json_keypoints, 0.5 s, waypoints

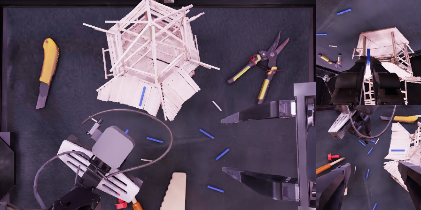R 98 -100 350, -3 85 -52, 100 -1 -7, 57. L 85 74 168, 48 -30 -83, 56 83 2, 3. Camera 146 -8 698, 2 1 -100, -1 -100 -1
{"right": {"points": [101.2, -202.2, 413.2, 59.4, -99.8, 352.9, 135.7, -100.3, 347.7]}, "left": {"points": [27.4, 110.1, 267.1, 91.2, 83.6, 168.3, 78.2, 64.4, 167.7]}}

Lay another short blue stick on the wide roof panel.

{"right": {"points": [101.0, -202.3, 413.1, 58.8, -100.0, 352.8, 135.7, -100.4, 347.5]}, "left": {"points": [91.7, 70.2, 275.0, 172.3, 57.8, 186.4, 166.6, 38.1, 186.3]}}
